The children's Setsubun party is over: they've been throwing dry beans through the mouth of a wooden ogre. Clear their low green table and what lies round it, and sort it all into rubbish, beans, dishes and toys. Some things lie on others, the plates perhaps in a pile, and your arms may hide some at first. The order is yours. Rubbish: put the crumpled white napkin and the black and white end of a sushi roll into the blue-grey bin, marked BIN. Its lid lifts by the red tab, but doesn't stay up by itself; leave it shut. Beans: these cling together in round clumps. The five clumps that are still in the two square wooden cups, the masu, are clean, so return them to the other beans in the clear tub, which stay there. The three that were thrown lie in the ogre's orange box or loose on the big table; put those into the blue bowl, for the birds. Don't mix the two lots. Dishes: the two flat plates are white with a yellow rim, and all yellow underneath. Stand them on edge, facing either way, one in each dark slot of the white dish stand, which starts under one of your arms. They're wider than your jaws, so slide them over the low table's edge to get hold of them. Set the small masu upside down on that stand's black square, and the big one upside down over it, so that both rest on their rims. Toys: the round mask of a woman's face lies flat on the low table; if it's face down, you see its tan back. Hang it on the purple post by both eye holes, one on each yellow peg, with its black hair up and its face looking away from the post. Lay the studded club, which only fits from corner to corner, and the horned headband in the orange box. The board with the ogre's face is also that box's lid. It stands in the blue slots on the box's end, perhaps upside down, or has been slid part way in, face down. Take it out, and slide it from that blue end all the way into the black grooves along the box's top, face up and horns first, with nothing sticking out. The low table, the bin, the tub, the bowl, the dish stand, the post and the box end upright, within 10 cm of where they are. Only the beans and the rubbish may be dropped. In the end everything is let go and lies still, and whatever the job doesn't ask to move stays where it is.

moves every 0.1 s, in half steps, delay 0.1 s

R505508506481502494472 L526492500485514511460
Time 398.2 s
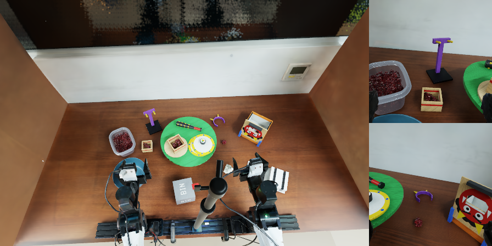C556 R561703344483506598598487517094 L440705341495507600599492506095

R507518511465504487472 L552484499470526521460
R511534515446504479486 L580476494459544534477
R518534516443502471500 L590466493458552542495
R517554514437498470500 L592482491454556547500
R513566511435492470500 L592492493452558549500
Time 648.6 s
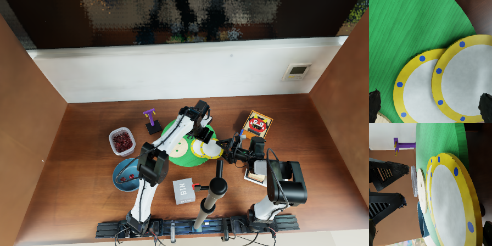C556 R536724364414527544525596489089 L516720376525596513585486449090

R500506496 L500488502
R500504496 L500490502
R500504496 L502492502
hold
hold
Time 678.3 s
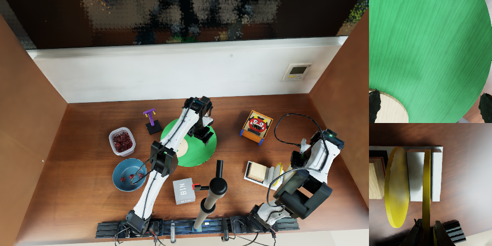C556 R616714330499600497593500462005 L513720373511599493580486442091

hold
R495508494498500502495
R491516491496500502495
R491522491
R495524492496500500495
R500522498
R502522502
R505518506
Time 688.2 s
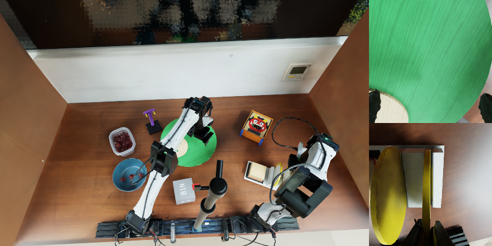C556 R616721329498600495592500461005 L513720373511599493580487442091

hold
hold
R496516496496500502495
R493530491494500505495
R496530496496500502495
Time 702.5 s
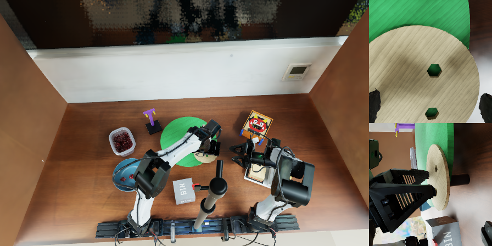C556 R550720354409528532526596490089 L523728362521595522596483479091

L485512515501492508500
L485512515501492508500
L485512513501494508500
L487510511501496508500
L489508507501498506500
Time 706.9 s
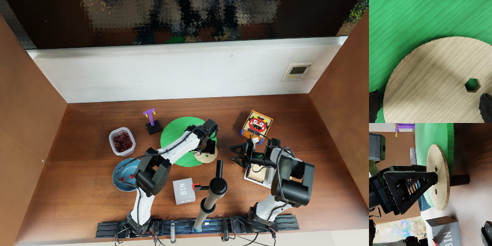C556 R550720354409528532526596490089 L517731365511596525599492485090

L529492489497504488500
L519494492497502492500
L511496493497502494500
L508496495
L506496495
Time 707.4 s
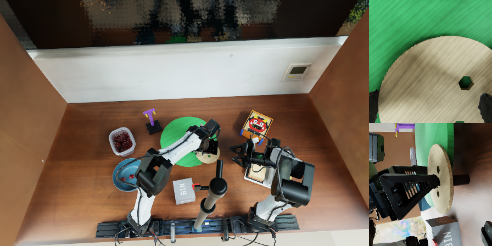C556 R550720354409528532526596490089 L520731365515596524598489484090

L504496496
L504496496
L504496496
L504496496
L504496496
L504498496
L504498496
L504498498
L504498496
L504498496
L502498498
hold
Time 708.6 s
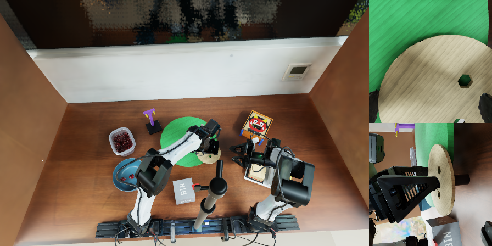C556 R550720354409528532526596490089 L521730364517596523598487483090

L496498500
L496498500
R476514498 L482494502
R452526499500498500500 L470490501
R437536492484498506500 L457468510504498500500
R437544496469502509500 L444448521508496499500
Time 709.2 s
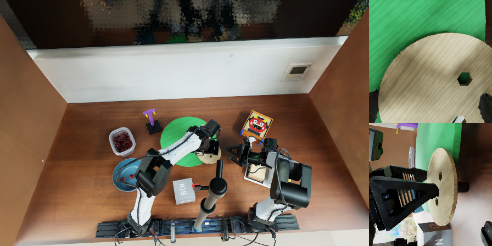C556 R545722355409527532529596503089 L522730363519596522597485482090

R446540501465504509500 L430432529510494501500
R450538507463506508500 L417418536514494503500
R461524514466510505500 L420432530513496507500
R468510523474512500500 L428450521511500509500
R484508520478512500500 L446464519511500511500
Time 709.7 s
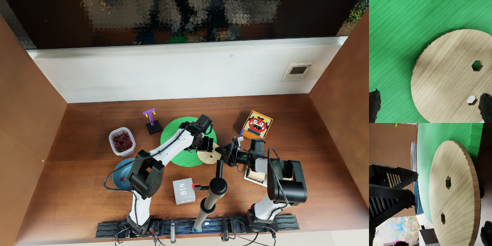C556 R534724357408525530526597501089 L514724363521596519597482483090

R495512513482510500500 L456468520511498509500
R503514510486508499500 L460468520513498509500
R503514506490506497500 L462468524513496509500
R503512506494504497500 L460468524515494509500
R503512506494504497500 L460468526515494509500
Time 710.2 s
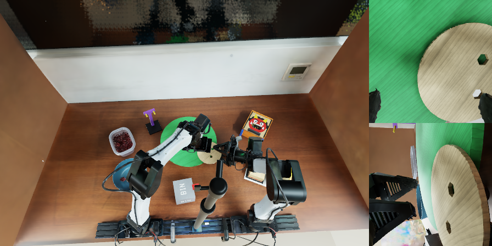C556 R532724358409526531525596493089 L513724363520596517597483482090

R503510506 L468470523515496507500
R502508504 L475480516511496507500
R500504504 L485492509507498505500
L493500507
L496500504
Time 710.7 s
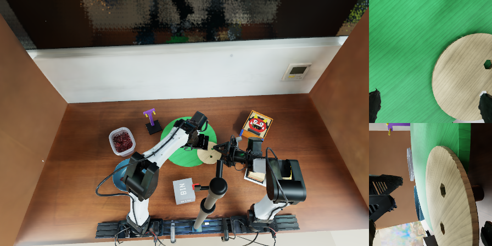C556 R532726359409528532527596490089 L509720365518596523597486482090

hold
R500496504
R500496504
R500496502
hold
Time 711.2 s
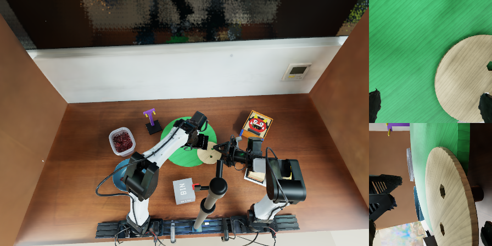C556 R532726359409528532527596490089 L508720366517596523598487483090

hold
R502492502504500502460
R503484506506500501460
R504484504506500501460
R506484503506500499460
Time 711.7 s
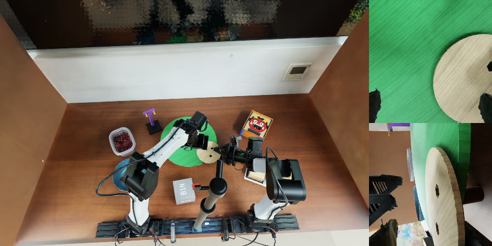C556 R532726359409528532527596490044 L508720366517596523598487483090

R506484499506500499461
R506480499508500501481
R508486495506500499495
R507492491502498500495
R508490495506498499495
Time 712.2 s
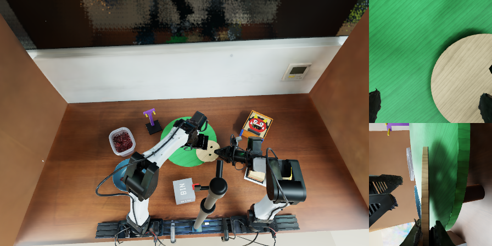C556 R532726359409529530526596488005 L508720366517596523598487483090

R506490497508500499495
R506490497508500501495
R506492497506500501495
R506492497506500501495
R506492497506500501495
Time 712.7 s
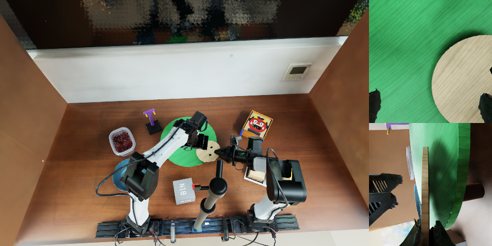C556 R533725358409529530527596488005 L508720366517596523598487483090

R504492496506500501495
R501492494
R499496492
R499500492
R499502494
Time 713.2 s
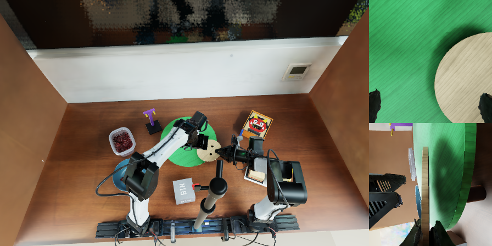C556 R533724359409528531526596491005 L508720366517596523598487483090

hold
hold
hold
hold
R509464505502502498495 L468482499508504501460
R515428511 L434464500516510502460
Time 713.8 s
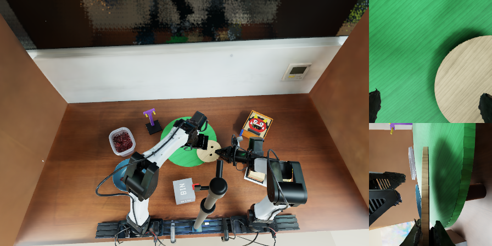C556 R533724358409528531526596489005 L508720366517596524598487482080

R496418541495502494495 L399440498533528511471
R473424571489502489495 L389426499546546518489
R451450579473508487495 L407434495555562529495
R437470578458516484495 L425448495558570539500
R433482579450524481495 L449470491555576547500
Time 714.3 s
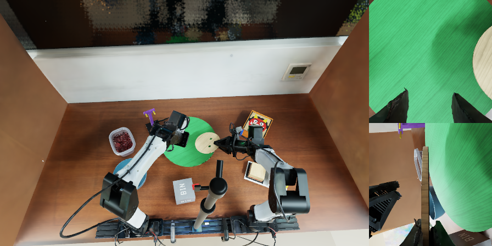C556 R529710364410534528530594481005 L491704368522585548593497462041

R431484577448530481495 L463482491551576551500
R428480571452536480495 L477492492550576556500
R428478565454540480495 L485498491548576558500
R427478557456542482495 L491512489542570556500
R431476553460542484495 L495520488535566553500
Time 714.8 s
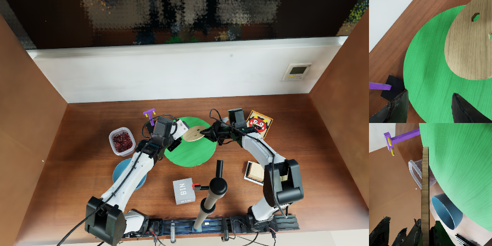C556 R513703374418551525535581452005 L484695369527567569564542435041

R450486541464542485495 L505522493526558544500
R467496531468542485495 L512520499521550534500
R486506525479532488495 L514518497512536523500
R494510525487524491495 L509524491503522514500
R500512522493516495495 L507524489499514506500
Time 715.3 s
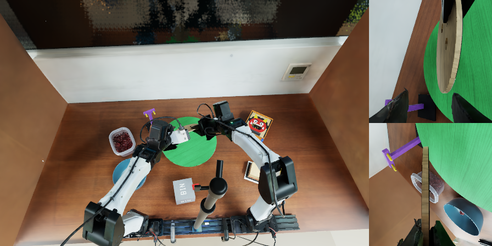C556 R504699377426561529530568433005 L484694370534560573532566432041

R498510518495510494495 L505524489496508502500
R496508516495508494495 L505522489496506502500
R494508517496508496495 L505520489496504500500
R495506513498506496495 L503516494
R497502506 L504508496
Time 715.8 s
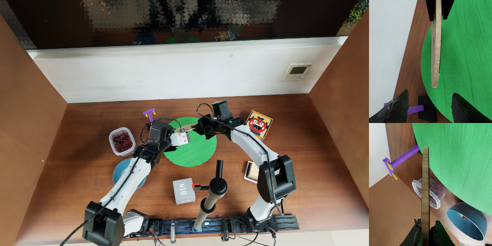C556 R504700379429563531528566430005 L485696370535561571528566430041

R498498504 L504504498
hold
hold
hold
hold
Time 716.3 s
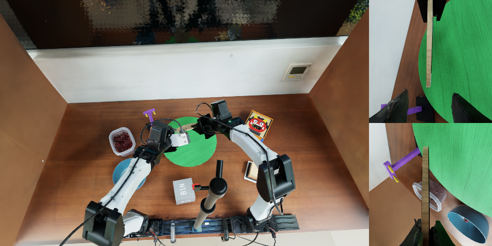C556 R504700380430564532528566430005 L485697369536561571528566430041

L507518515498502500500
L515536531496502502500
L520544538494502503500
L520544538494502505500
L517524535500502502500
L517514531504500500500
